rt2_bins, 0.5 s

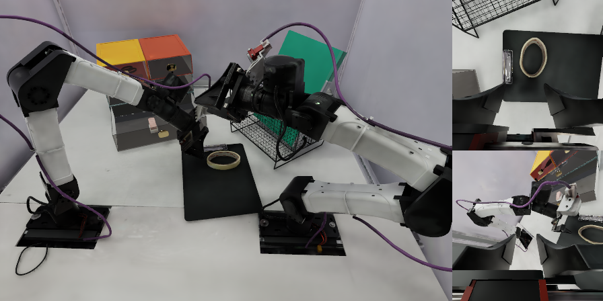R 128 -71 296, 57 81 -12, 50 -46 -74, 50. L 250 -27 66, 12 -70 -71, -97 -22 5, 89. Camera -437 -137 637, 76 3 -65, 4 -100 0

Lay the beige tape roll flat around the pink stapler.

0 128 128 128 128 128 128 117 121 109 119 132 129 112 2
